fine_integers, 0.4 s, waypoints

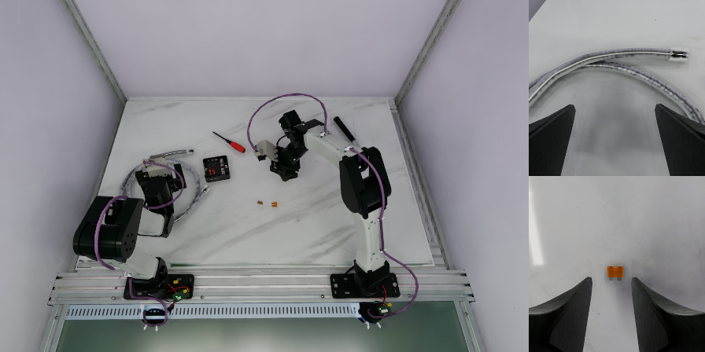R 371 -74 37, -3 45 -89, 100 1 -2, 42. L 356 335 63, 94 26 -21, 25 -97 -6, 84. Camera -169 5 945, 50 -1 -86, -1 -100 1
37140,-7424,3722,-19452,-19563,-4383,4194,35623,33517,6339,-22815,-2440,-18327,8420

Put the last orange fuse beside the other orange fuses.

37434,-7377,1770,-19455,-19597,-4478,4220,35632,33518,6356,-22810,-2440,-18335,8420
